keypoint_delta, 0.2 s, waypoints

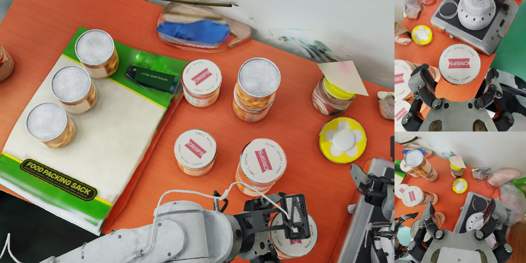R 321 796 186, 3 64 77, 100 0 -4, 120. L 160 899 86, 76 65 9, 12 0 -99, 119. Camera 1051, 0 95 30, 100 0 0

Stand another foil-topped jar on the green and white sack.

R500500500 L474458503508498504494499511
